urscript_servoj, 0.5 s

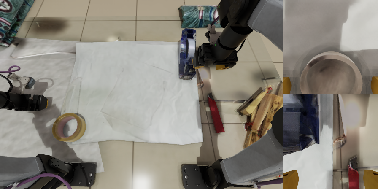R joints 1 108 93 -70 1 3, 375 -252 127, 9 -2 -100, -4 -100 2, 66. L joints 44 100 53 -32 11 44, 256 449 15, 27 -1 -96, -2 -100 1, 80. Camera 72 -13 546, 40 1 -92, 2 -100 -1
servoj([0.0089, 1.8908, 1.6197, -1.2149, 0.0243, 0.0490]) # right
rq_move(75) # right
servoj([0.7634, 1.7426, 0.9319, -0.5648, 0.1983, 0.7643]) # left
rq_move(36) # left

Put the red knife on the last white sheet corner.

servoj([-0.1982, 1.3205, 0.8759, -0.8470, -0.0641, -0.2285]) # right
rq_move(105) # right
rq_move(35) # left
